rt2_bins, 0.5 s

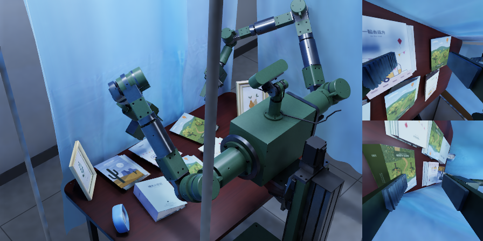R 484 -168 176, -19 76 -62, -16 60 78, 60. L 516 113 127, 9 -60 -79, 11 -78 61, 86. Camera -753 1144 1496, 57 -53 -63, -68 -73 0

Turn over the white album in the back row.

0 114 149 131 124 127 128 78 134 220 111 119 126 130 0
